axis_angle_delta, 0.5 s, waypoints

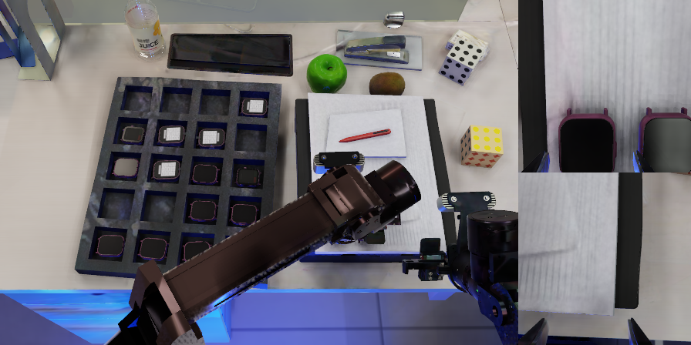R 263 -280 123, 56 3 -83, 3 -100 -2, 49. L 306 -118 108, 31 -2 -95, -1 -100 2, 49. Camera 1 0 914, 45 0 -90, 0 -100 -1

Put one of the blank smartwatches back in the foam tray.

right position: 0.0 0.0 0.0; rotation: 0.02 0.17 0.99 0.2; gripper: 4.9
left position: 0.6 0.1 -2.1; rotation: 0.84 0.53 0.06 2.0; gripper: 4.9
